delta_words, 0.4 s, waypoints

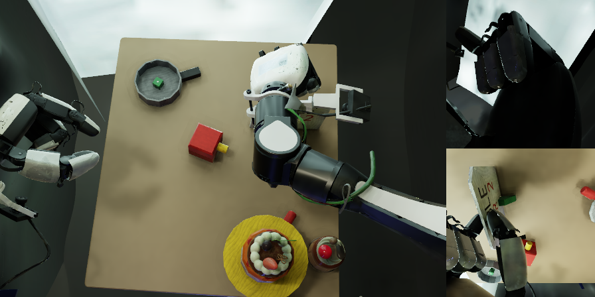R 137 780 332, -16 99 3, -1 2 -100, 4, tips 44 87 62, 44 58 68, 22 75 5, 35 74 -9, 46 75 -28. L -166 657 221, 98 -17 11, -8 17 98, 26, tips 39 -100 72, 39 -48 73, 22 -73 14, 36 -74 -2, 50 -73 -16. Camera 870, 3 95 31, 100 -3 0

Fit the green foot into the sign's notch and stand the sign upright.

R down 1 tipaway 0 open 28t500509503i501493503 L right 0 open 6t500500500i500499500
